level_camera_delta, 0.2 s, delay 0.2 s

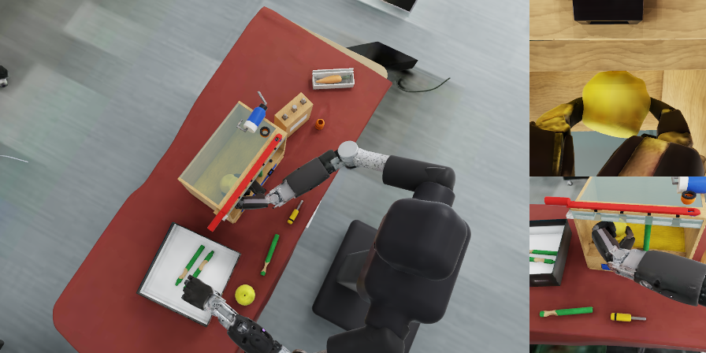R -113 1284 277, -82 5 57, -57 -1 -82, 55, tips 20 -1 142, 23 78 147, 4 36 87, -12 31 84, -31 30 83. L -209 1306 -29, -23 91 33, -76 -38 52, 26, tips 14 20 140, 13 70 146, 15 37 84, 30 31 80, 47 27 75. Camera 1409, 0 97 23, 100 0 0

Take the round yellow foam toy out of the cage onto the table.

R556501448501467500452 L600491520518499474507t500501500
